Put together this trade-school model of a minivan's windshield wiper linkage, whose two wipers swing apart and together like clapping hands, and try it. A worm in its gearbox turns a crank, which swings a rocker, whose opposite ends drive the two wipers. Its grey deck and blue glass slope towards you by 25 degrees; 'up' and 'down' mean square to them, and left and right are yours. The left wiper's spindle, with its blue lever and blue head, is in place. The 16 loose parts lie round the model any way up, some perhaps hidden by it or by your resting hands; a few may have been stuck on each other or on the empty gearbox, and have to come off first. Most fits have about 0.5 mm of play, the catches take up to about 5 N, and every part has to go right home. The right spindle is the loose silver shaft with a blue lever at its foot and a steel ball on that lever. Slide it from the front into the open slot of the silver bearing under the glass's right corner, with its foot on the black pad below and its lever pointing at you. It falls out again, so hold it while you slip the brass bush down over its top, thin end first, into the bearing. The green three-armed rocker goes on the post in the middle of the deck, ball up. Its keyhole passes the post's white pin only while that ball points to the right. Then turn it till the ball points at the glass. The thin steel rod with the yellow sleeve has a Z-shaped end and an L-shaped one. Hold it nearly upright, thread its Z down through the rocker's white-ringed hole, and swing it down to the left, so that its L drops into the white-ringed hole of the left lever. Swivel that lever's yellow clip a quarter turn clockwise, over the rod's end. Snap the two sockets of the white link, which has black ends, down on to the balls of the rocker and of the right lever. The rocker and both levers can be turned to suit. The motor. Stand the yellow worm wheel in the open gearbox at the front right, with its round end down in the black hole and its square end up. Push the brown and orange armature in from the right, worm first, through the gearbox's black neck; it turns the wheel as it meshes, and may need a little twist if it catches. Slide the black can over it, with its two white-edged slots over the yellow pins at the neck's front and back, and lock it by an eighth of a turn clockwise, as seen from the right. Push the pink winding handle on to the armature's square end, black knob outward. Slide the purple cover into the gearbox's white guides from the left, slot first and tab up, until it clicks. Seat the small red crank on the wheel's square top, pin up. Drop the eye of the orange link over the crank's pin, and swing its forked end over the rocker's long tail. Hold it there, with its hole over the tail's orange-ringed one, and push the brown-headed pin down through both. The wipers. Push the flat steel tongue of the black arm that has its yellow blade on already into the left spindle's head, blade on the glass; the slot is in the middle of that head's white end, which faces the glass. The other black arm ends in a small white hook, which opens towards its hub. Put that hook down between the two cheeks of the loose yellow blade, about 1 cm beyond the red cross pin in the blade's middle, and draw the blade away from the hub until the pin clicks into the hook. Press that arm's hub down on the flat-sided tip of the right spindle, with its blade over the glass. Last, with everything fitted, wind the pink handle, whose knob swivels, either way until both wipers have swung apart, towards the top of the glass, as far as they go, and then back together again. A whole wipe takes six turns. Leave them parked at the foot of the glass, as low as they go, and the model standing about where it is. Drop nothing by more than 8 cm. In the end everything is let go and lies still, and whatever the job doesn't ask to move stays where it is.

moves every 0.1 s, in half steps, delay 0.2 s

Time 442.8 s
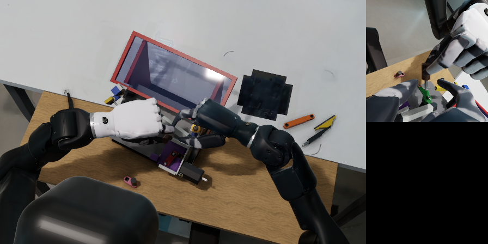C566 R496760361416553488454442567026e572769299 L490763357553585504584447512012e402787347

hold
hold
hold
hold
